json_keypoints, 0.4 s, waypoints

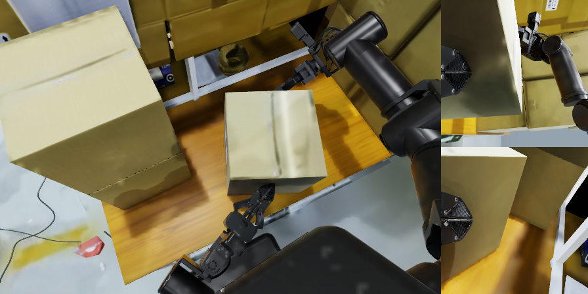R 499 -298 189, 1 80 -59, 43 -54 -72, 0. L 250 -169 184, 41 -91 0, -90 -41 -14, 0. Camera 162 25 896, 34 -16 -93, -42 -91 0
{"right": {"points": [497.6, -394.8, 260.3, 494.6, -292.9, 196.3, 503.2, -303.7, 181.8]}, "left": {"points": [200.1, -59.4, 184.1, 240.8, -172.8, 182.5, 258.8, -164.6, 185.4]}}

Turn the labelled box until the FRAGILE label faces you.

{"right": {"points": [506.1, -394.4, 257.8, 510.3, -294.3, 191.0, 518.9, -306.0, 177.1]}, "left": {"points": [189.3, -56.0, 187.6, 231.8, -168.7, 187.5, 249.7, -160.1, 190.5]}}
